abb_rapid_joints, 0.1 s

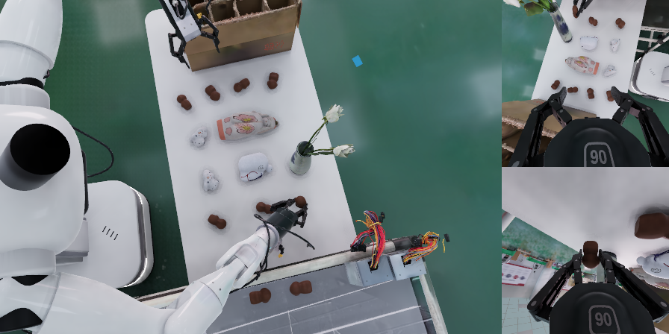R joints 83 -67 -88 53 66 16 71, 597 -50 62, 56 41 -72, -75 62 -23, 40. L joints -108 11 73 -46 65 93 12, 354 401 287, 26 -47 -84, -94 -32 -12, 98. Camera 404 -215 1333, 4 24 -97, 99 -15 0
T_ROB_R: MoveAbsJ [82.9,-66.8,-88.2,53.2,65.7,16.1,71.2], vmax, fine, tool0;
T_ROB_R: g_MoveTo 39.6;
T_ROB_L: MoveAbsJ [-107.7,10.8,73.0,-46.2,64.9,92.9,11.9], vmax, fine, tool0;
T_ROB_L: g_MoveTo 98.2;

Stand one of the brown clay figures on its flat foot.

T_ROB_R: MoveAbsJ [81.4,-67.0,-87.1,50.5,75.7,13.7,69.3], vmax, fine, tool0;
T_ROB_R: g_MoveTo 0.0;
